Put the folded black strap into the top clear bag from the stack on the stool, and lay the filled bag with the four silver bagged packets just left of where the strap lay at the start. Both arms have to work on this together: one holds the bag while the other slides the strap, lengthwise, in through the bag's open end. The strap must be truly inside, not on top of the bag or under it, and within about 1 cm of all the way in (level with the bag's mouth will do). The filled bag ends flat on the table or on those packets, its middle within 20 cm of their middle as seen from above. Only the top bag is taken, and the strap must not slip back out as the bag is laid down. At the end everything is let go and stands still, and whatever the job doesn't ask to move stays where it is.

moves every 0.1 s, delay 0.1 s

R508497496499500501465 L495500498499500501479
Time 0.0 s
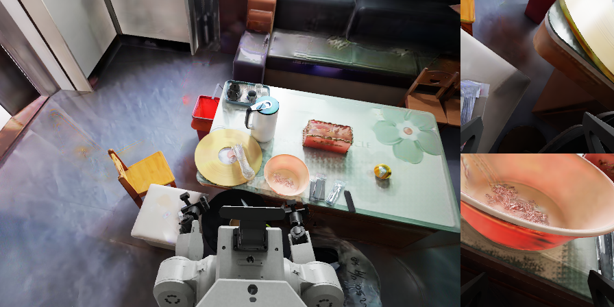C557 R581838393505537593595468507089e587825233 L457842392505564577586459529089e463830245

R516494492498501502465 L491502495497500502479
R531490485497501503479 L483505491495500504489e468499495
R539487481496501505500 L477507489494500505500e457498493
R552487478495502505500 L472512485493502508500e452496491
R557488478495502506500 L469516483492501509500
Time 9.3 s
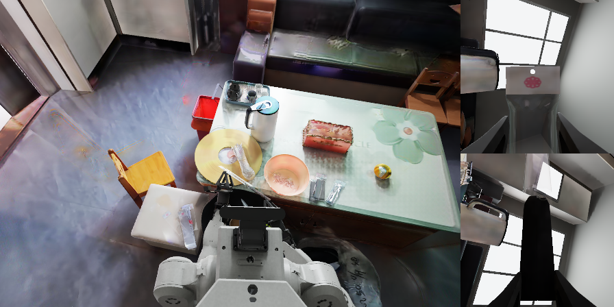C557 R542803380461469587467416456029e616816238 L495802416512450586468416456042e469835262

R495497506
R496498504
R495500503
R494501504
R493501504
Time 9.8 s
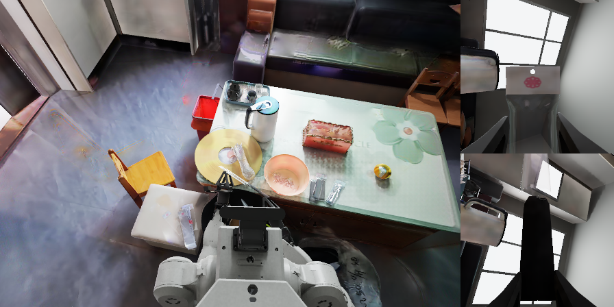C557 R540802382461469587467416456029e614818240 L495802416512450586468416456042e469835262

R493500505
R493500504
R493500504
R496500503
R498500502
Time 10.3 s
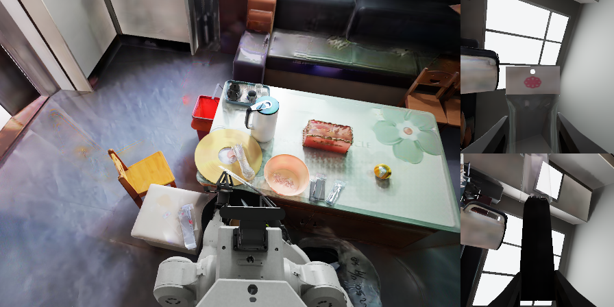C557 R537802384461469587468416456029e612820243 L495802416512450586468416456042e469835262

hold
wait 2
R491500506
R482501513
R475499518
R473498520
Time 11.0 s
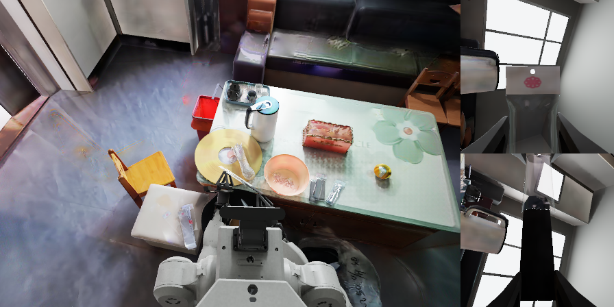C557 R531803389461470587467416456029e608824247 L495802416512450586468416456042e469835262

R474498520
R474498520
R480498516
R484498512
R493500507500500500518
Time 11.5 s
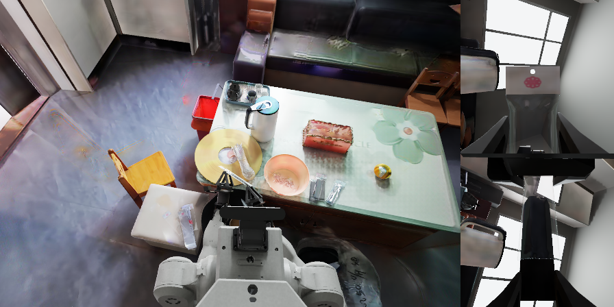C557 R520803397461469587467416456029e599830256 L495802416512450586468416456042e469835262

R499503504500500500518
R508500500500500500513
R517498499
R520498496
R518500491
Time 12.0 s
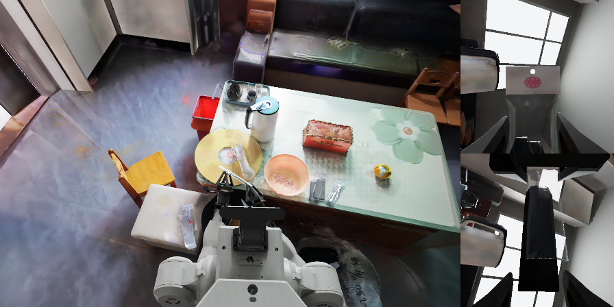C557 R525802399462469587466417456045e599830257 L495802416512450586468416456042e469835262

R508502492499499500472
R502502495499499500472
R500501498499499500484
hold
hold
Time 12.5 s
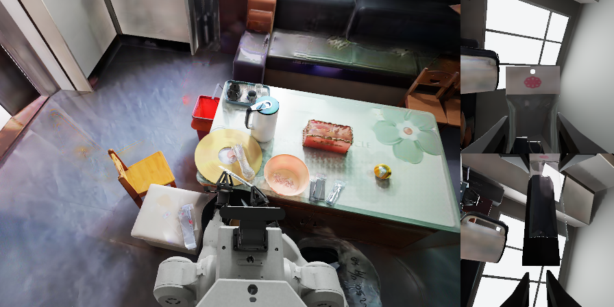C557 R527803396461470587467416456015e602828255 L495802416512450586468416456042e469835262

hold
hold
R493501504
R487500509
R483499512
R484498513
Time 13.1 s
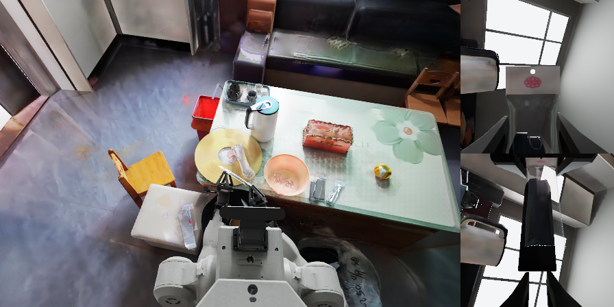C557 R523802398461470587468416456015e600829257 L495802416512450586468416456042e469835262

R487499511
R490499508
R495500506
R497500504
R504500498499497498500 L502500499
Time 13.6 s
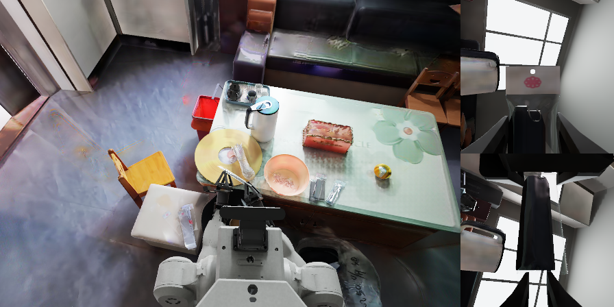C557 R520802401461469587468416456015e598831261 L494802416511450586468416456042e469835262

R509500492498494496500 L502500499
R507503490497492495540 L502499500
R504503490497492495540
R501503495498495497532 L498500500
R500500498499499499514
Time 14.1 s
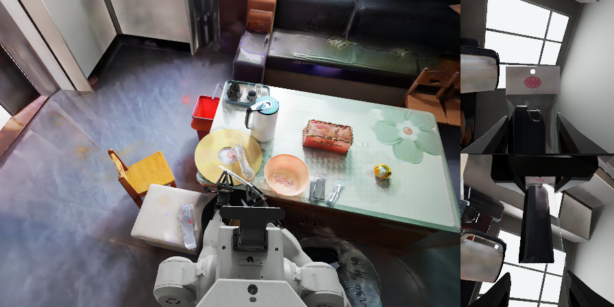C557 R521803398449476583467417456056e605828262 L495802416512450586468416456042e469835262

R494500504500500500506
R488499508e493505512
R486499509
R491499509
R494499508
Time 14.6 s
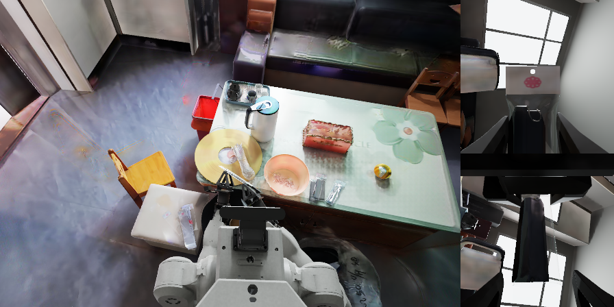C557 R517802400449476582468416456061e604829265 L495802416512450586468416456042e469835262

R494500507
R493500506
R494500506
R494500506
R495500505
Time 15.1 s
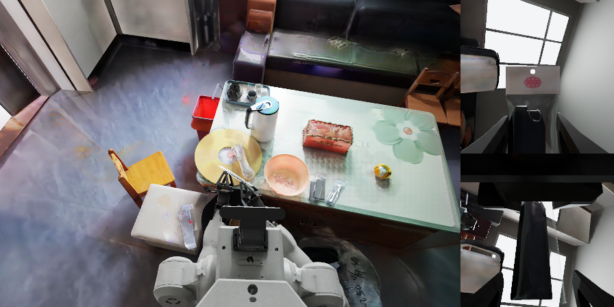C557 R514802403449476582468416456061e602830267 L495802416512450586468416456042e469835262

R497500503500501500475
R498500501500501500475
R499500501500500500486
R499500501500500500494
R499500501500500500494
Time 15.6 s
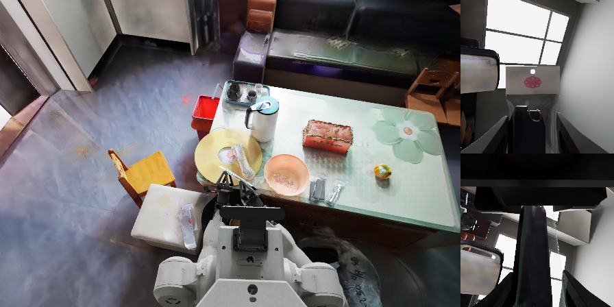C557 R514802404449476582468416456043e600831268 L495802416512450586468416456042e469835262

R500500501500500500494
R500500501500500500504
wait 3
L500500500500500500522
L500500500500500500522
L500500500500500500515
hold
hold
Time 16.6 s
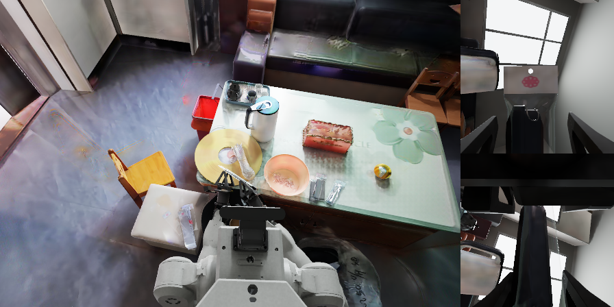C557 R514802404449476583468416456043e601831268 L495802416512450586468416456062e468834261

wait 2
R506500495 L488510491
R512500491 L475519482
R517502492496502501500 L464526481
R517502494493504504500 L461527485e466498483
R525499495490507508500 L470520490e471498490
R532498494487509511500 L478514494
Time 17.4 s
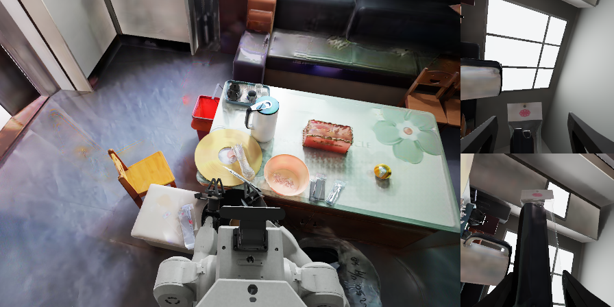C557 R522803402455481587470411465043e602829261 L480811409512450586469416456062e460834255

R544498493484511515500 L487508497
R549499491482512518500 L498503498
R554499491482513519500 L502501499
R554499490483513519500
R557499491485513520500
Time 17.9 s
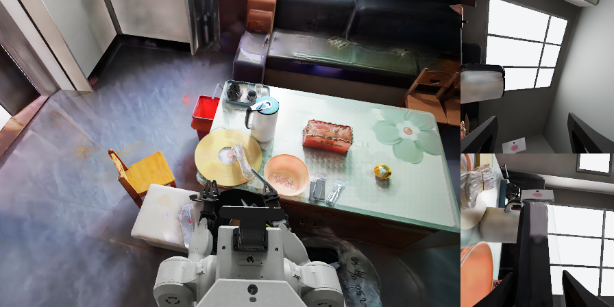C557 R548802399480499598496400498043e598827248 L477812408512450586469416455062e456833254

R558499492485513521500
R559502492486513521500e489497481
R559501492488513522500e488498486
R560503493488513522500
R560503494489514523500
